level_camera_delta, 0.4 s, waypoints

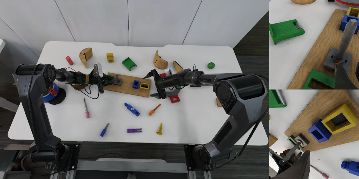R 94 677 353, -64 75 19, 40 53 -75, 99. L -127 708 407, 84 48 23, 27 0 -96, 23. Camera 765, 2 90 44, 100 -2 0

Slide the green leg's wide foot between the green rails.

R521506516528493468484 L498495501502501501501
